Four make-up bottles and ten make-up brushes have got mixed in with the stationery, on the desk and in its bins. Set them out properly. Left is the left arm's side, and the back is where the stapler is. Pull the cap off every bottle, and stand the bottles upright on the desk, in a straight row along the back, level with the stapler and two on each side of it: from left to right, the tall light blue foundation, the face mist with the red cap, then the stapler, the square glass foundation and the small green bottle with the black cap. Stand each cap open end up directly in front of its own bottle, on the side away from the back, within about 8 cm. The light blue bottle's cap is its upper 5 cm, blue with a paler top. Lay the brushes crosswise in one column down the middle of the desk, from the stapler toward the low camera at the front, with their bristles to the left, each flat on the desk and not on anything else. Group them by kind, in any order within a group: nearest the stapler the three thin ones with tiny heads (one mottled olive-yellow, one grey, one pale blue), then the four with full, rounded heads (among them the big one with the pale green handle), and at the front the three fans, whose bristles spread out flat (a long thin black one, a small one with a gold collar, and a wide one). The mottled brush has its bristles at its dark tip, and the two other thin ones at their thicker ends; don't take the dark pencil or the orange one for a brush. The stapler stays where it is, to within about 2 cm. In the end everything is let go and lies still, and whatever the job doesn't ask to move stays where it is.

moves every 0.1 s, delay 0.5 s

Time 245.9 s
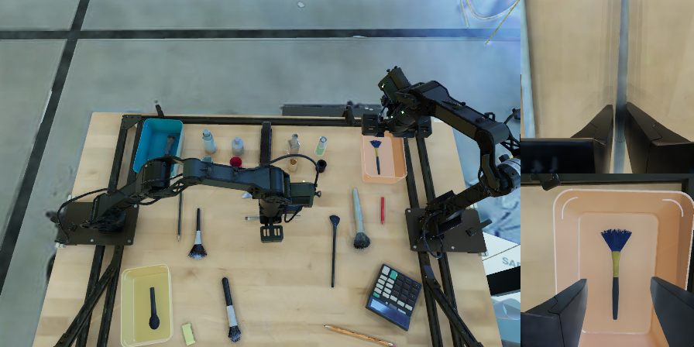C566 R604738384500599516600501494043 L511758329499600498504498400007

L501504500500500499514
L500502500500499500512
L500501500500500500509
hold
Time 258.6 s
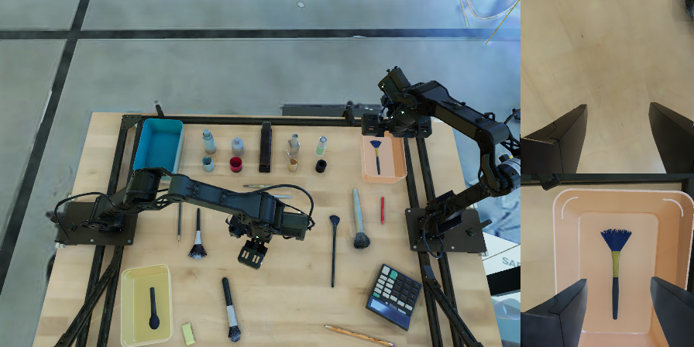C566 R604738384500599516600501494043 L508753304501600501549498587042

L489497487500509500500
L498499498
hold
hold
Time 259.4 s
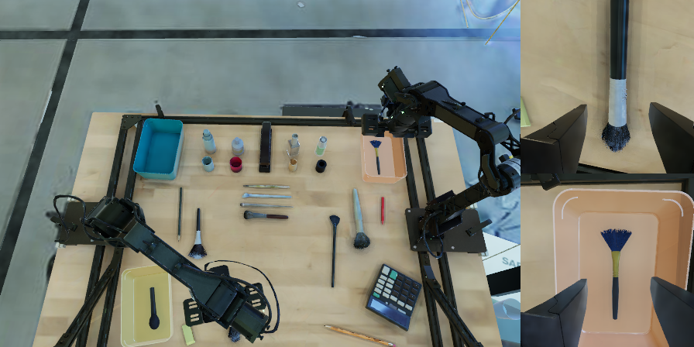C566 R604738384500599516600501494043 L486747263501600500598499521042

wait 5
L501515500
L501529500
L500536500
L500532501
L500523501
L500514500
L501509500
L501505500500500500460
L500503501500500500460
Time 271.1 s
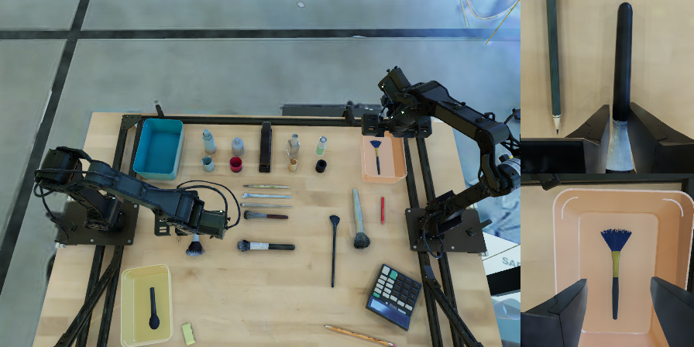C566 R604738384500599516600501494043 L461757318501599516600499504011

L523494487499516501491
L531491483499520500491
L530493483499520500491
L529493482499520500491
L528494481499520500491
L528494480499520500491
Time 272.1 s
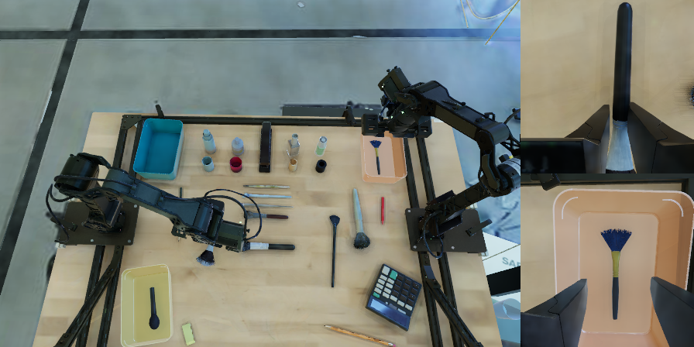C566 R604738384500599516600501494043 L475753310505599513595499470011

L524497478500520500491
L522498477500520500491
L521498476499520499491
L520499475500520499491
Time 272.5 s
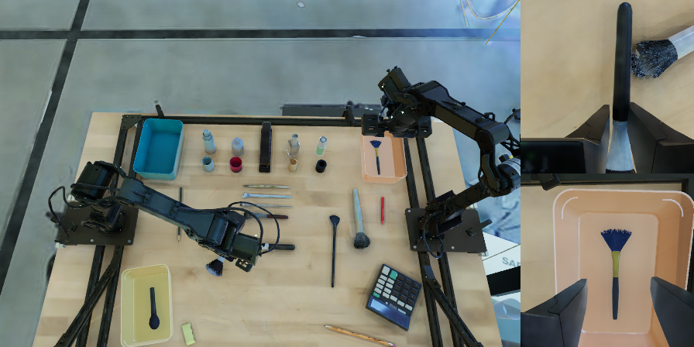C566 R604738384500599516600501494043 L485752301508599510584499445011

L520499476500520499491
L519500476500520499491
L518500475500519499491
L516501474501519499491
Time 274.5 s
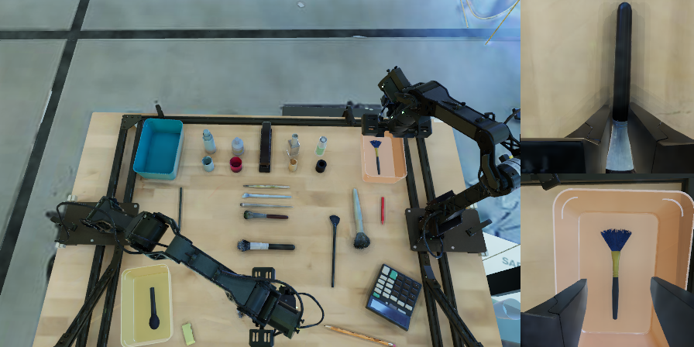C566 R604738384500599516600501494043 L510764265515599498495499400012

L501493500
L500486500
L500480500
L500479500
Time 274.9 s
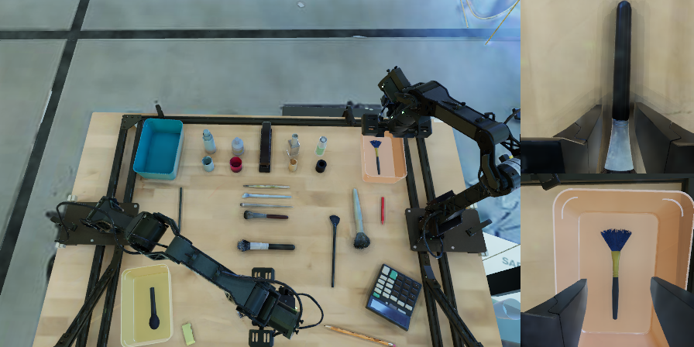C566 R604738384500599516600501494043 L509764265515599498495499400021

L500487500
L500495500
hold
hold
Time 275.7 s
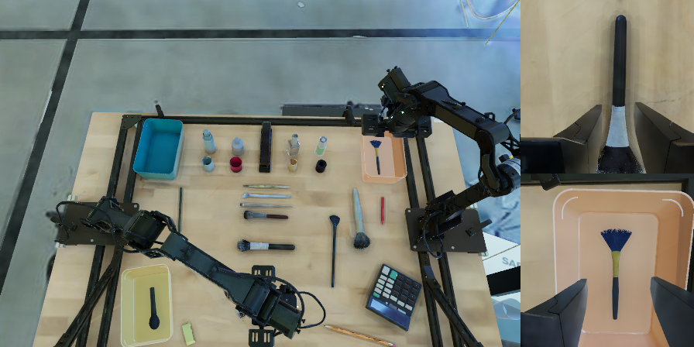C566 R604738384500599516600501494043 L510757265515599498495499400021

L462484481501519503500
L444477476502529504500
L428474477503536504500
L417474482503540505500
L411477489503542506500
L410480499503543505500
L415485508502542505500
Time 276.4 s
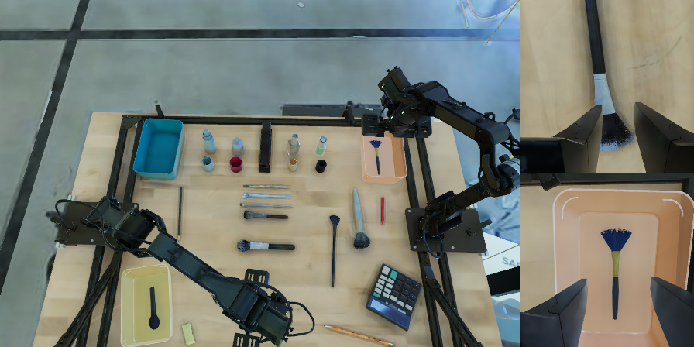C566 R604738384500599516600501494043 L500752261512599497477499403021

L424490515501538505500
L437495518501532504500
L453498516501525503500
L472499511501515502500
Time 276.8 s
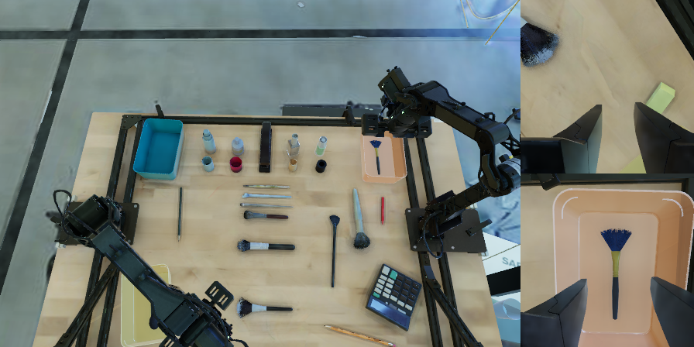C566 R604738384500599516600501494043 L467742256502600496429499430021

L489499505500506501500
L498500501
hold
hold
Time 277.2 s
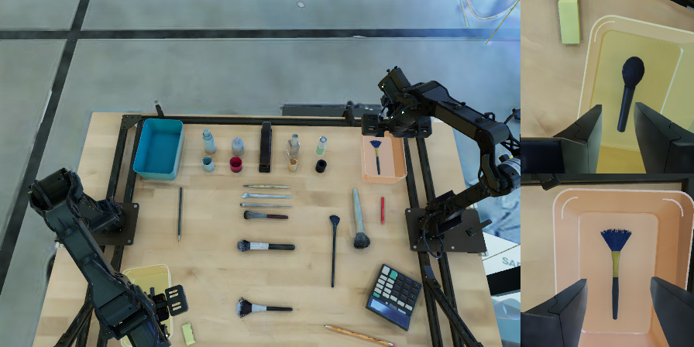C566 R604738384500599516600501494043 L439737263495600498404494472021

hold
hold
L499512501
L498525503500500501500
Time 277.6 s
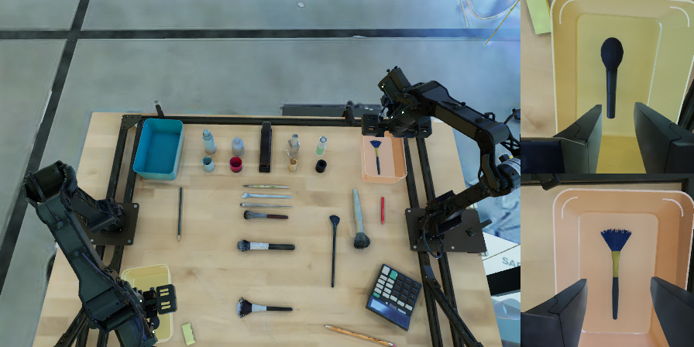C566 R604738384500599516600501494043 L435737265493600499402493480021

L499531502
L500530500
L500528500
L500528500
L501528500
L500528499
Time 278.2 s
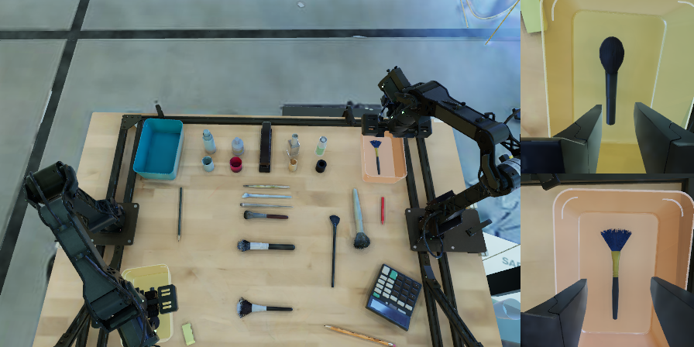C566 R604738384500599516600501494043 L434743265493600499402493480021

L500521499
L500513501
L500505500499500500479
L500502500500500500479
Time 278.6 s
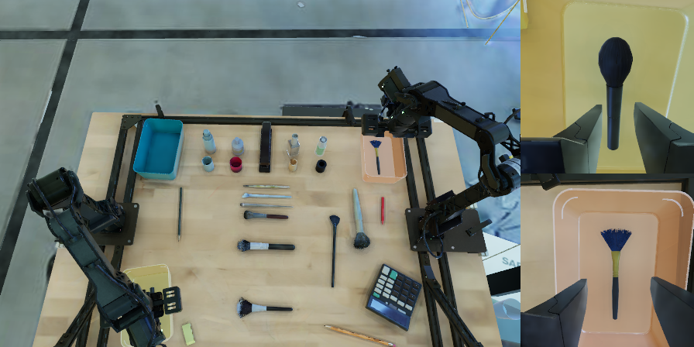C566 R604738384500599516600501494043 L434755266492600499402492480021

L500501500500500500488
L500500500500500500488
L500501501500500500488
L500484500
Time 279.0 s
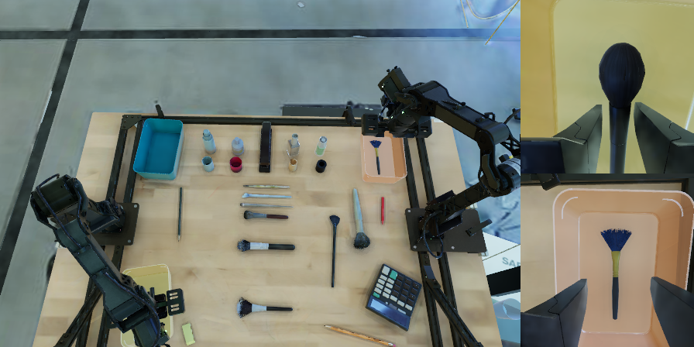C566 R604738384500599516600501494043 L434762265492600499402492480017

L499467501
L500458500
L500458501
L500458500
L499458501
L500475500
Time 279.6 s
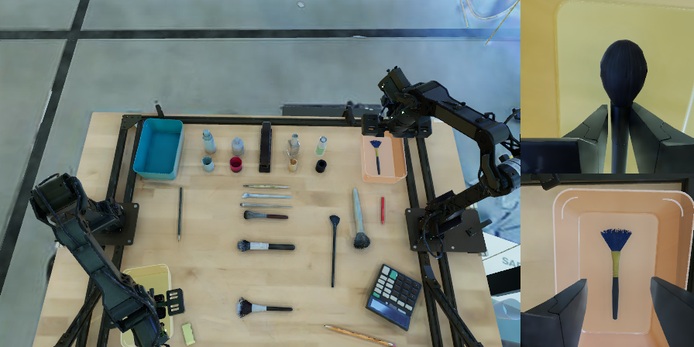C566 R604738384500599516600501494043 L434758265493600498402493481013

L500492500
hold
hold
hold
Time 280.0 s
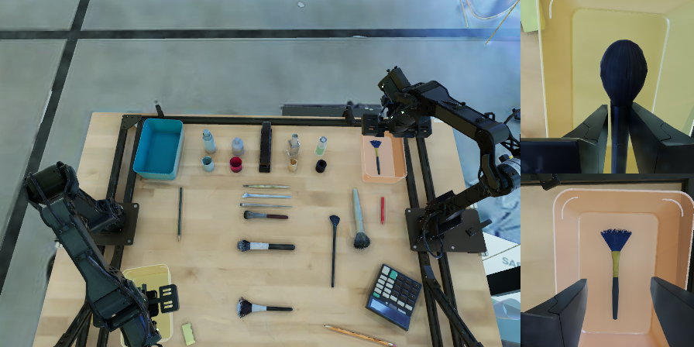C566 R604738384500599516600501494043 L434741266492600499402492481013

L512503505500508500490
L523504509499515499490
L530505512499520498490
L529506513499520498490
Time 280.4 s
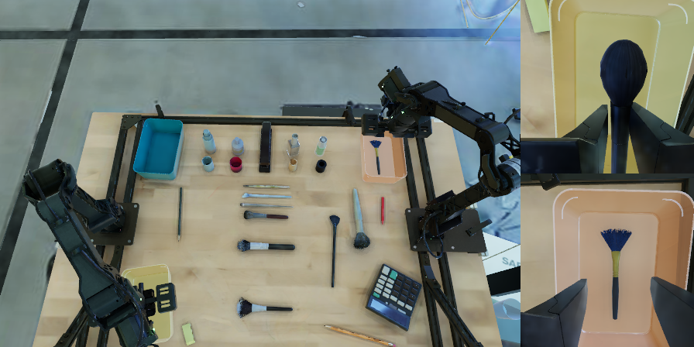C566 R604738384500599516600501494043 L434737265493600499402492481013

L528506515499519499490
L529506517499519499490
L528505518499520498490
L527505519500520498490
L527505518500519498490
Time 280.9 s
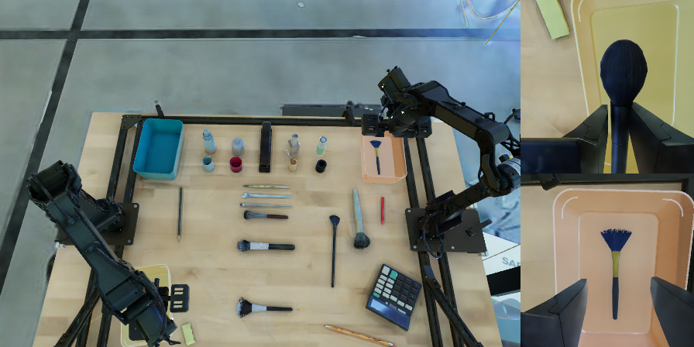C566 R604738384500599516600501494043 L443739269493600498400493501013

L528504516500519498490
L528503510500520498490
L530502506500520499490
L530502504500520499490
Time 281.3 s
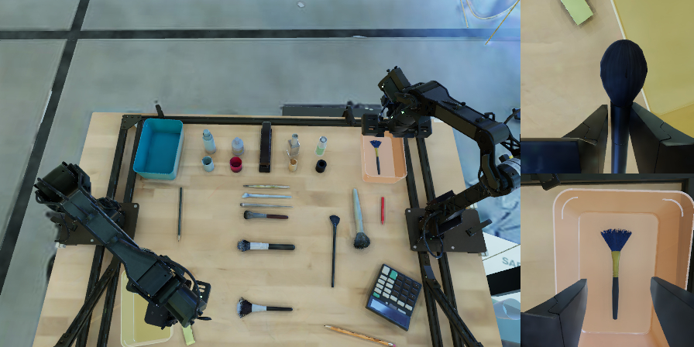C566 R604738384500599516600501494043 L455741276494600499404494528013

L530503505500519499490
L530504506500520498490
L531504507500520498490
L530505509500519499490
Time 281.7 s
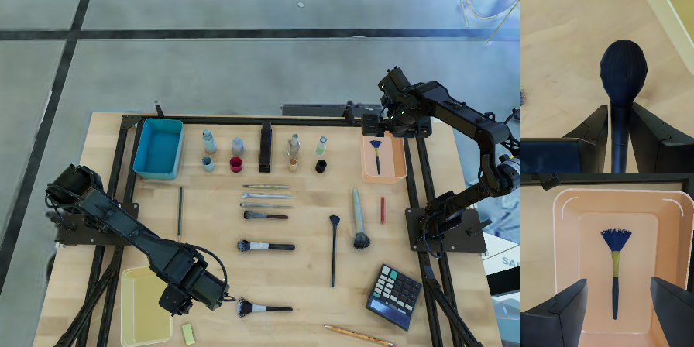C566 R604738384500599516600501494043 L466743281496600500415496553013

L530505510500519499490
L528507512501520499490
L529507512501520499490
L528509513501519499490
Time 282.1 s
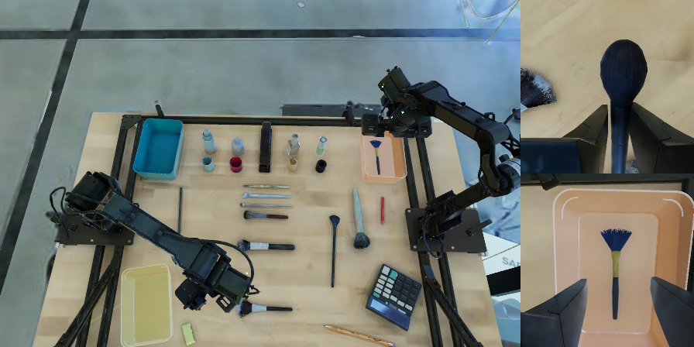C566 R604738384500599516600501494043 L479744282497600500432498574013

L527509514501520499490
L527509516501520499490
L527510517500520499490
L525511518501519499490
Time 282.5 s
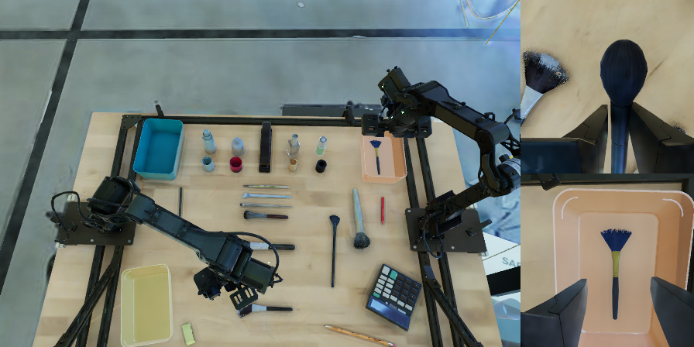C566 R604738384500599516600501494043 L491747286498600500454499589013

L524513519501519499490
L517521513501514500490
L510528509501508500490
L505522504500503500490
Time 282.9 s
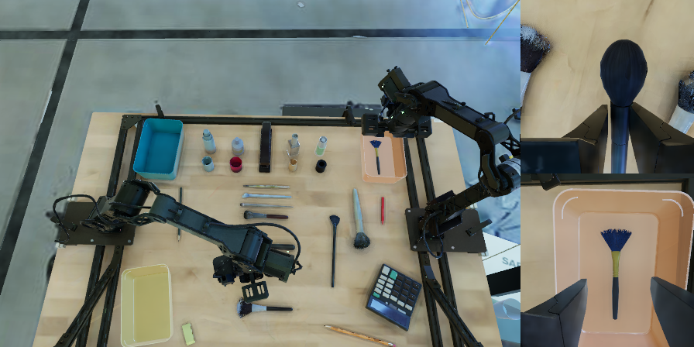C566 R604738384500599516600501494043 L502751291499600501480499598013

L502512501
L501504500500500499514
L500502500500500500512
L499501500500500500509
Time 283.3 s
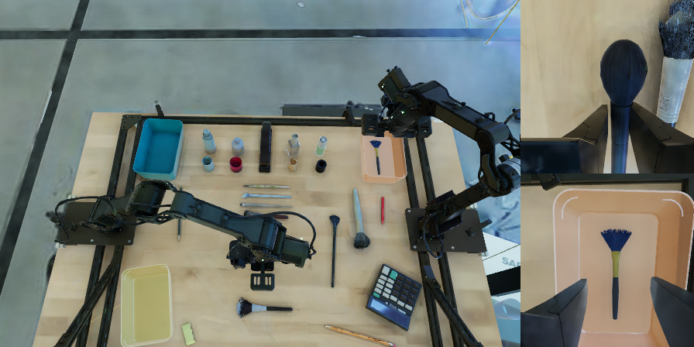C566 R604738384500599516600501494043 L510758297500600502502498600013

hold
hold
hold
L500488500
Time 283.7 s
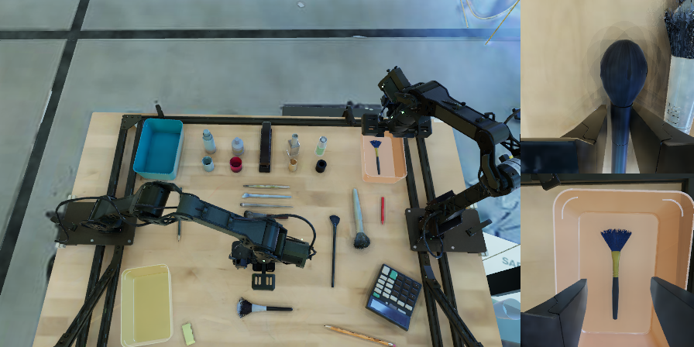C566 R604738384500599516600501494043 L511763298500600502504498600019

L500477500
L501468500500500500537
L499467500500500500537
L499480500500500500525
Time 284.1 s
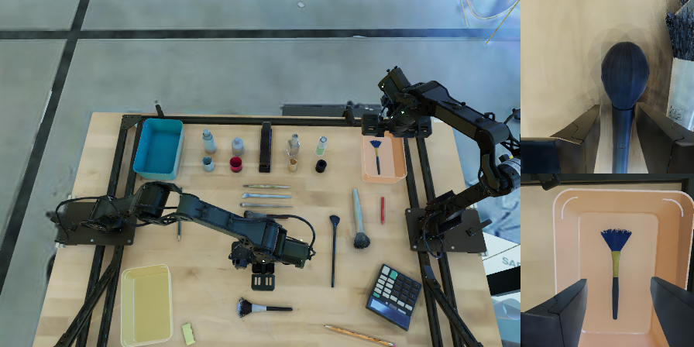C566 R604738384500599516600501494043 L510763298500600502504498600023

L500493501500500500507
hold
hold
hold
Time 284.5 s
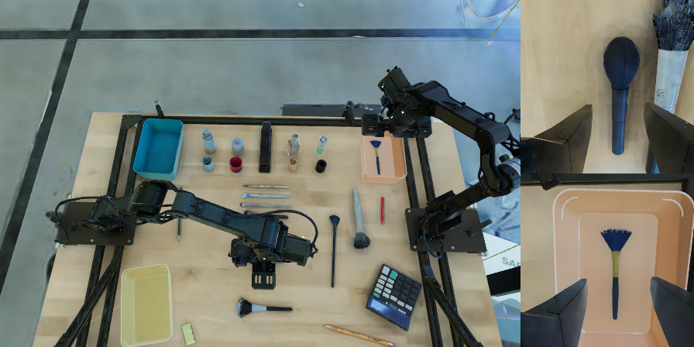C566 R604738384500599516600501494043 L511754298500600502504498600044

hold
hold
hold
L498497501
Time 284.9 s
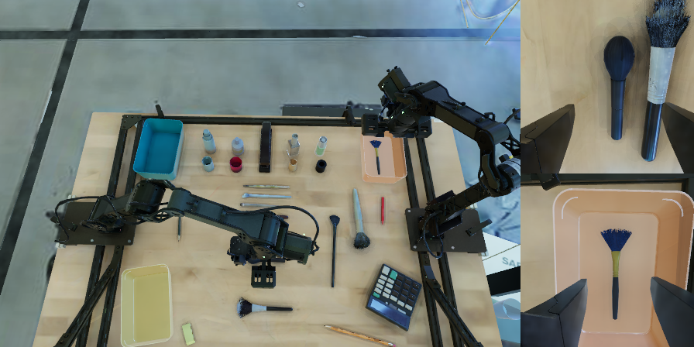C566 R604738384500599516600501494043 L511750298500600502504498600060

L491490505
L481481512500498500500
L471473518500497500500
L462468522500496500500
L454467524500495501500
L446468524500495501500
L440473524500495500500
L438479522500495500500
L439485519500495500500
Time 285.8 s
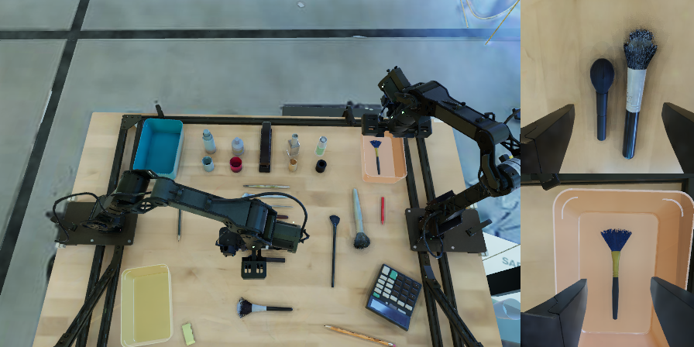C566 R604738384500599516600501494043 L503742303501600502501498600060

L442492516500495500500
L447497513500496500500
L456500510500496500500
L467502507
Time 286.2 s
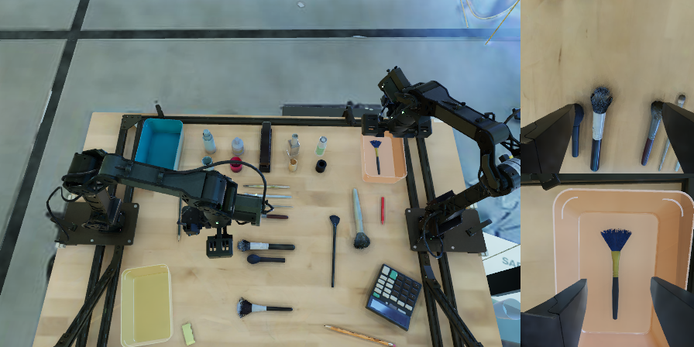C566 R604738384500599516600501494043 L481729313500600502494498600060

L480502503
L492501501
hold
hold
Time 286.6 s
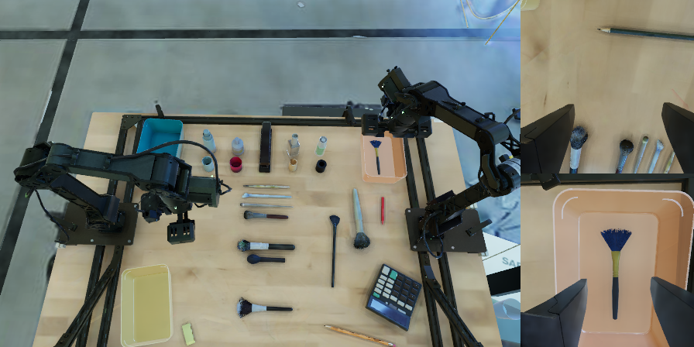C566 R604738384500599516600501494043 L459725320500600502488498599060

hold
hold
R500505496496500501483
R501510492493499502483
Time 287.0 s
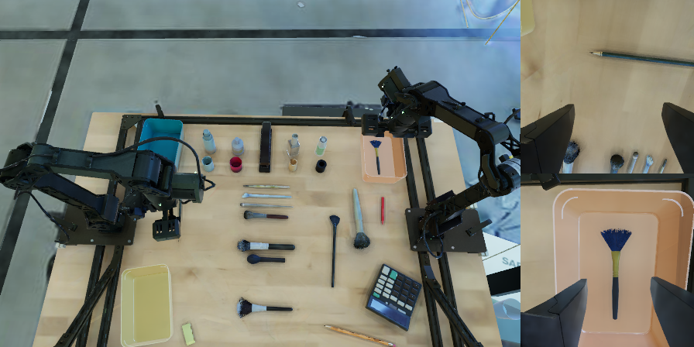C566 R604738384500599516600501494043 L452726322500600502486498599060

R500510492493500503489
R500511491492500503500
R500511490492500503500
R500511491492499502500
R500512495496499501500
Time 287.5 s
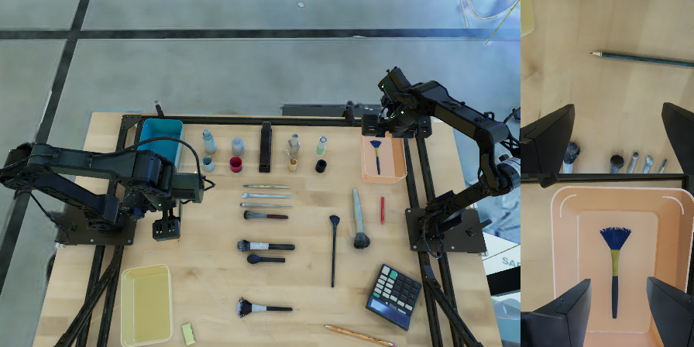C566 R604739383499599513600501494033 L452726322500600502486498599060

R500513499
R500515500
R499514500
R500514499
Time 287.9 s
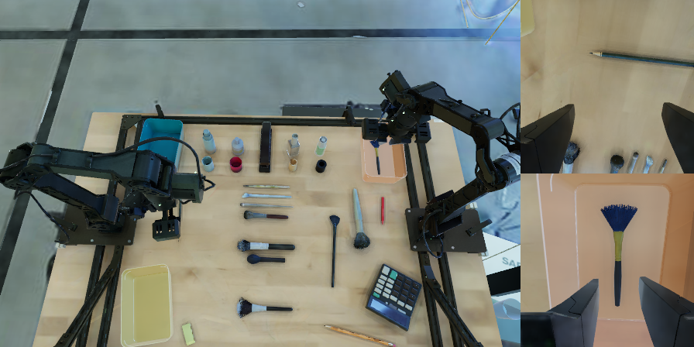C566 R604743379495600503600505494027 L452726322500600502486498599060

R500514500
R500515501
R500514500
R500514500
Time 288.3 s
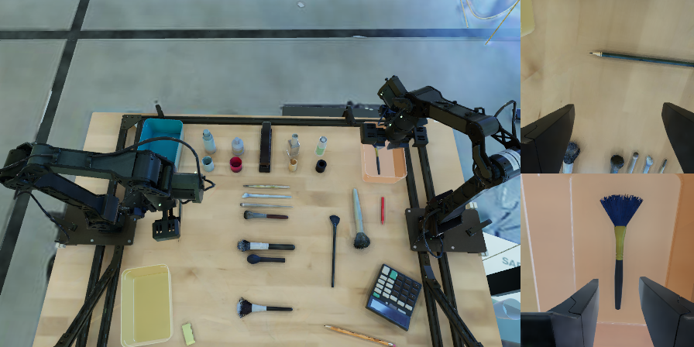C566 R604748378494600501600506494027 L452726322500600502486498599060

R500515500
R500515500
R500514500
R500511501
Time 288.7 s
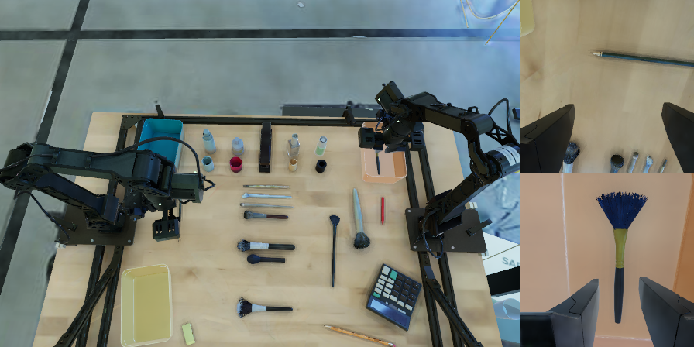C566 R604754378494600501600506494027 L452726322500600502486498599060

R500510500
R500505500500500500474
R500502500500500500474
R500500500500500500486
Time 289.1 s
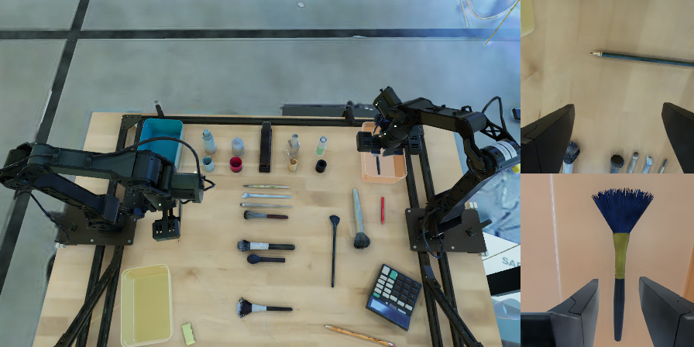C566 R604760378495600501600506494027 L452726322500600502486498599060

R500500500499500500492
R500500501500501500492
R500500500500501500492
R500495498
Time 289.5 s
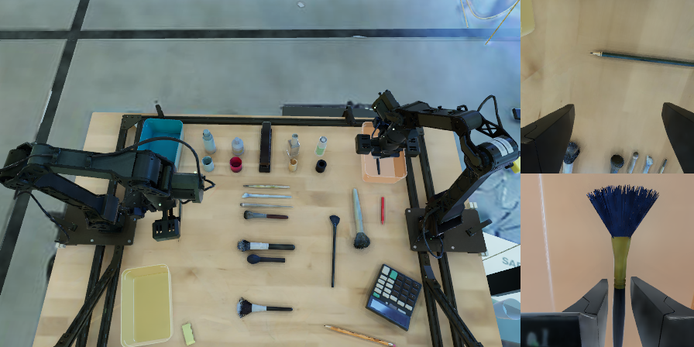C566 R604763378495600501600505494012 L452726322500600502486498599060

R500488500
R499484501
R500484500
R500485500
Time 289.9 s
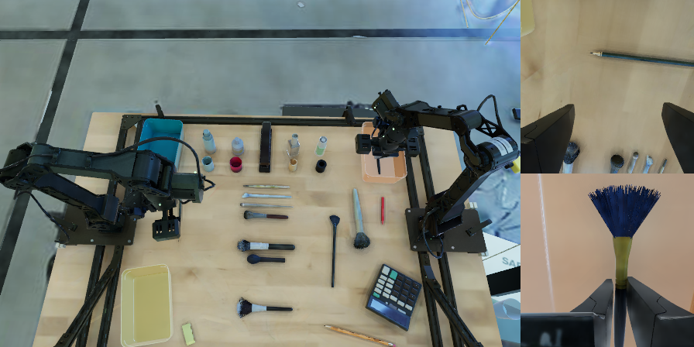C566 R604763378495600500600505494008 L452726322500600502486498599060

R500489500
R499488500
R500487500
R500485500
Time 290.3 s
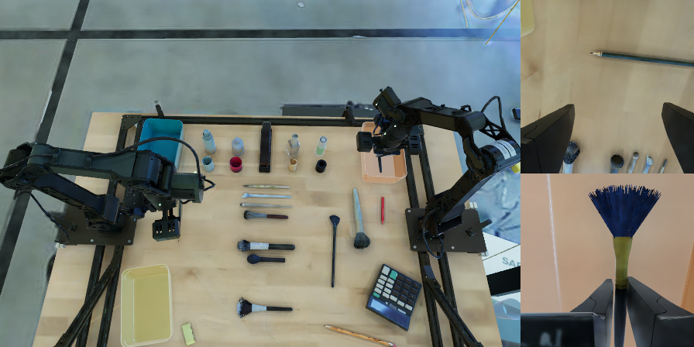C566 R604759378495600500600505494008 L452726322500600502486498599060

R500485500
R500484500
R500489500
R500489500
